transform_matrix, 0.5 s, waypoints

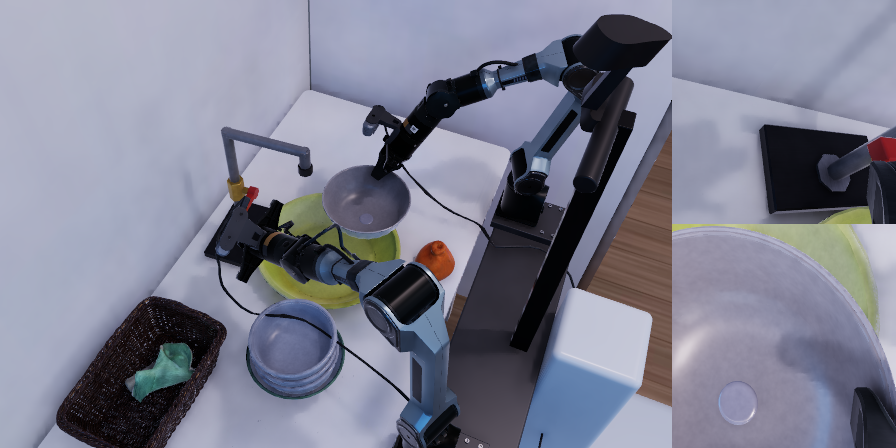R 286 -161 165, 42 30 -86, 9 -95 -28, 6. L 457 126 191, 81 -32 -49, -5 -87 49, 0. Camera -46 754 1186, 27 -57 -78, -90 -43 0
right matrix: 0.902 0.092 0.421 0.286 -0.041 -0.954 0.297 -0.161 0.429 -0.285 -0.857 0.165; gripper: 0.006
left matrix: 0.581 -0.047 0.813 0.457 0.375 -0.871 -0.318 0.126 0.723 0.490 -0.488 0.191; gripper: 0.000

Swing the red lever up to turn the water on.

right matrix: 0.903 0.092 0.420 0.286 -0.041 -0.954 0.297 -0.161 0.428 -0.285 -0.857 0.165; gripper: 0.000
left matrix: 0.541 -0.153 0.827 0.470 0.312 -0.877 -0.366 0.083 0.781 0.456 -0.427 0.138
